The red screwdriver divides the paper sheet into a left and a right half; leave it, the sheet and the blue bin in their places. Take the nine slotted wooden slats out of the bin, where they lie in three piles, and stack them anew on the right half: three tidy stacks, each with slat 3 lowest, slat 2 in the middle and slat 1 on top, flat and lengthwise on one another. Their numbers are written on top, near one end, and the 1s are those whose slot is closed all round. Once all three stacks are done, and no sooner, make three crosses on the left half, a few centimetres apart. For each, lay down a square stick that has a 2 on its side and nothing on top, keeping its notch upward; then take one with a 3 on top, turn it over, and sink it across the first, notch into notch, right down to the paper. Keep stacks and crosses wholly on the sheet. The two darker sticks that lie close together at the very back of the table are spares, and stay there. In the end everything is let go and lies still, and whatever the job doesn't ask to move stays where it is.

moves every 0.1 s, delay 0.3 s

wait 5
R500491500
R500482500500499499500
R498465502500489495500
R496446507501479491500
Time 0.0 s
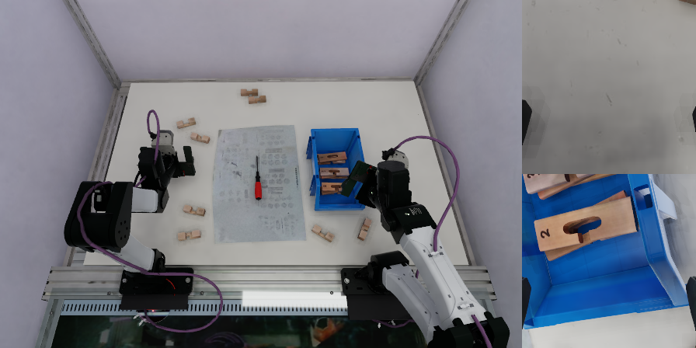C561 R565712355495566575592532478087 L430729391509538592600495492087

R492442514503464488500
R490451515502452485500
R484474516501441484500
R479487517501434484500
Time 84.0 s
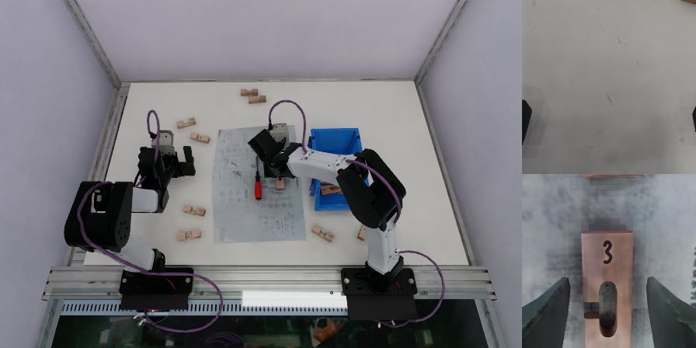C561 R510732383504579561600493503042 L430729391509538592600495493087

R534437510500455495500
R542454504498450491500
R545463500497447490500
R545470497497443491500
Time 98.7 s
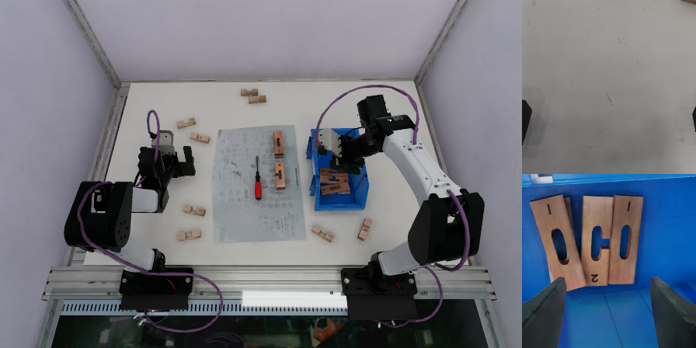C561 R549712367447584510494485599046 L430729391509538592600495493087

R490502487497496510500
R490501488497497509500
R491501488496498509500
R491501487496498509500
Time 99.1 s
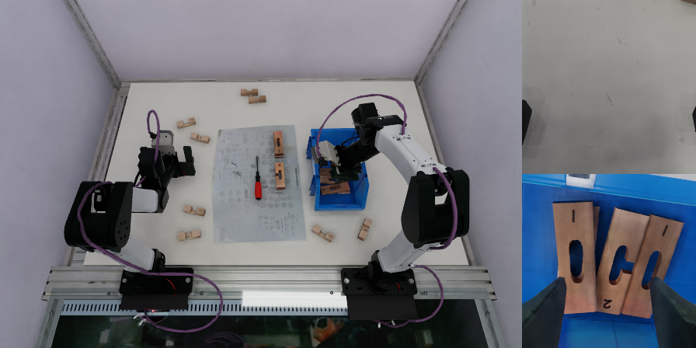C561 R549717366446584501484488598046 L430729391509538592600495493087

R492501489496499508500
R492499492498499507500
R493497496499499505500
R495496498500499504500
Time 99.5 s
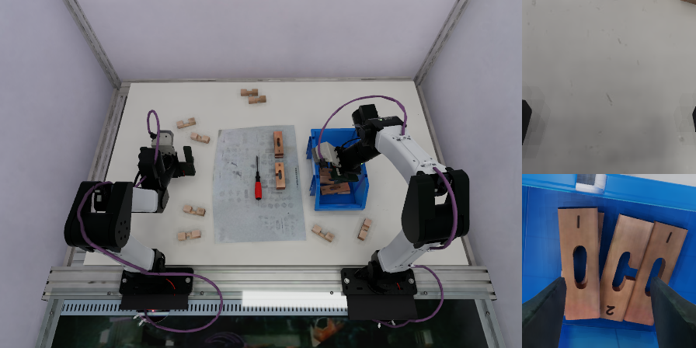C561 R548718365443582499483490598046 L430729391509538592600495493087

R498496499
R499497500
R501498500
hold
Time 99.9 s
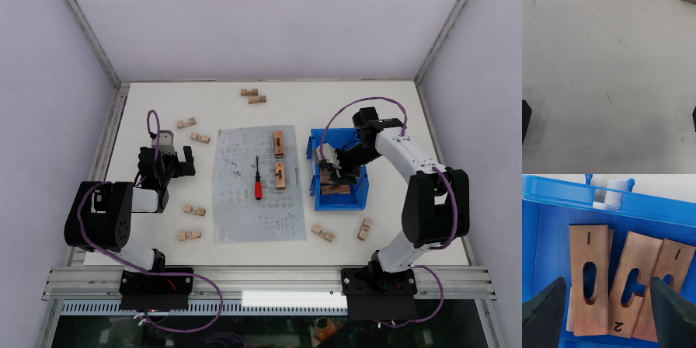C561 R546718364439579497483490598046 L430729391509538592600495493087

hold
hold
hold
hold
hold
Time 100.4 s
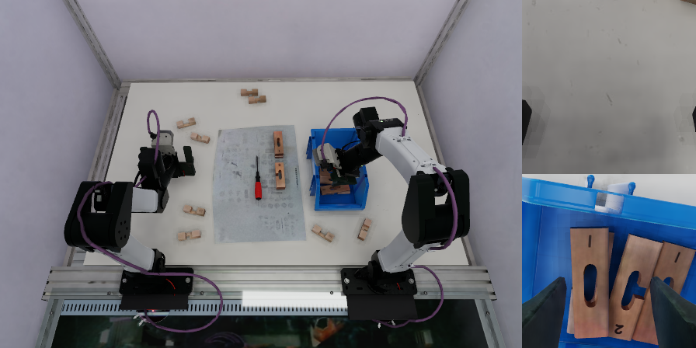C561 R546718363439579497483490598046 L430729391509538592600495493087

hold
R502509500499501499500
R504517500
R504525501
R503528503
R501523506
R501522506498500499500
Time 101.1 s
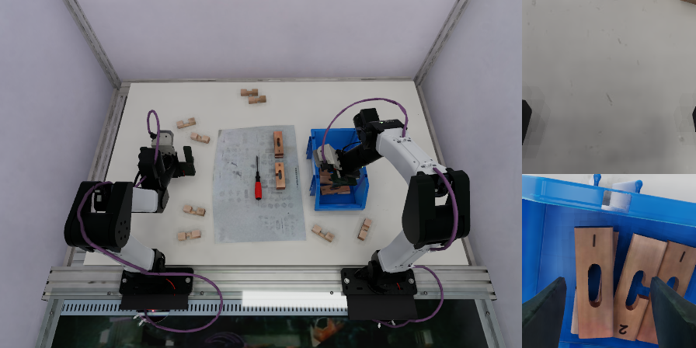C561 R546719362439579497483491598046 L430729391509538592600495493087

R501522504496500498500
R501522502494500498500
R501521501495500498500
R501518500495500498500
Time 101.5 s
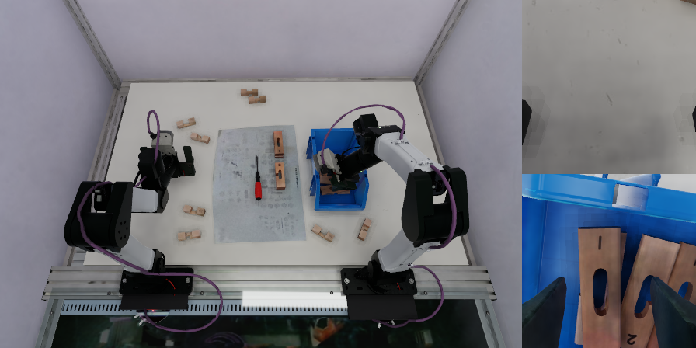C561 R547724362439579496484492598046 L430729391509538592600495493087

R501517500496500498500
R501518499495500498500
R501518499495500498500
R501515499496500498500
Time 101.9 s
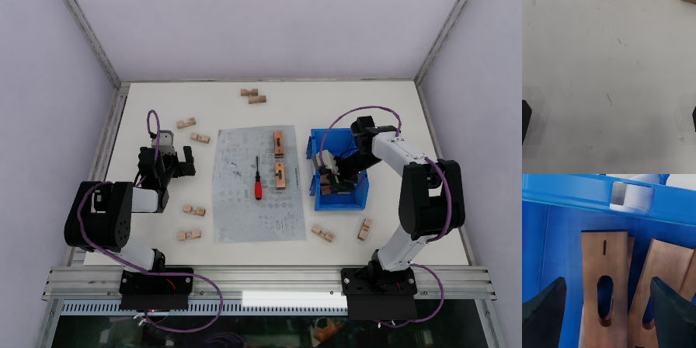C561 R547728362439579493484497599046 L430729391509538592600495493087

R501512500497500499500
R501510501
R501510501
R501510501
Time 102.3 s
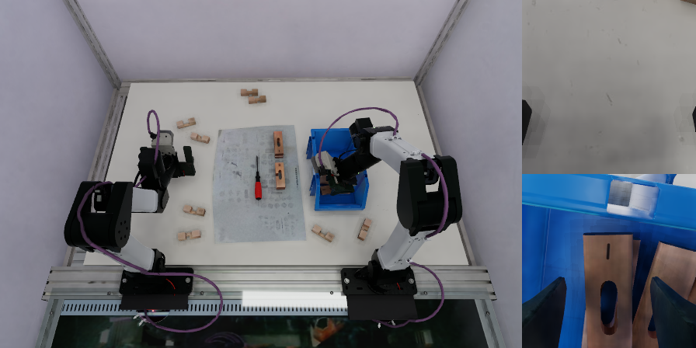C561 R547730362440579491484499599046 L430729391509538592600495493087

R501509501
R501508501
R501505500
R501502501
hold
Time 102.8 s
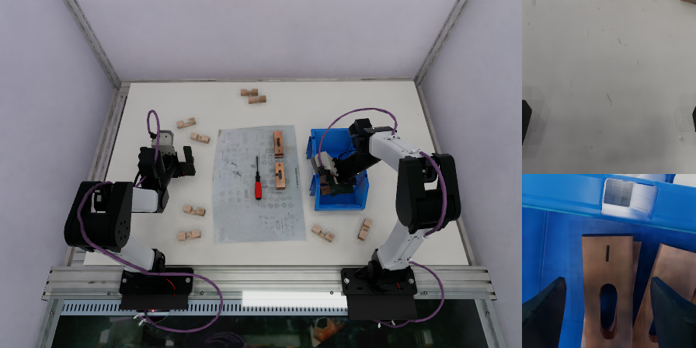C561 R547732362440579489484501599046 L430729391509538592600495493087

hold
hold
hold
hold
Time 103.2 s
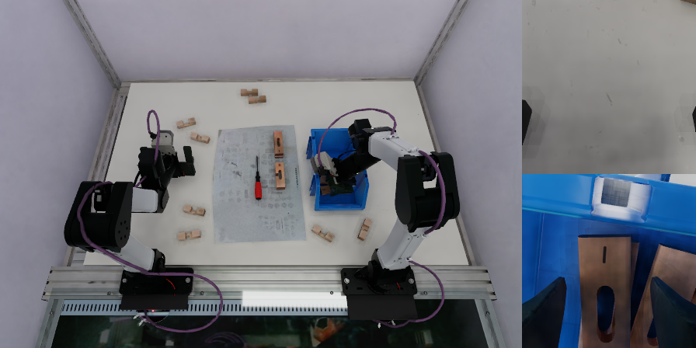C561 R547732362440579490484501599046 L430729391509538592600495493087

R501500499500500499460
R501500499500500499460
R500500499500500499465
R500500499500500500473
R500500499500500500473
R500500499500500500473
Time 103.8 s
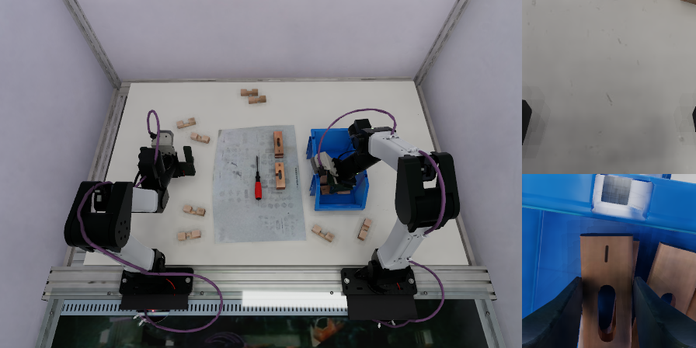C561 R547732362440579490484501599028 L430729391509538592600495493087

R500491500501500500490
R500482501503500500490
R499458503507500500490
R499435506510500501490
R498411509511500502490
R497398510510500502490
R492404505505508501490
